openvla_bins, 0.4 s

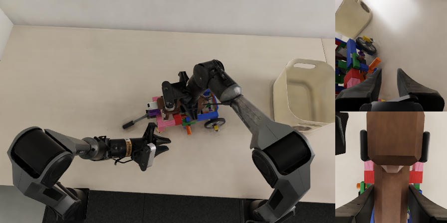R 43 -23 800, -27 34 90, -20 -93 29, 44. L -6 112 816, 85 0 53, -23 90 36, 22. Camera 878, 0 -37 -93

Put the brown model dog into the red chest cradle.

128 129 134 125 129 129 0 128 128 128 128 128 128 61
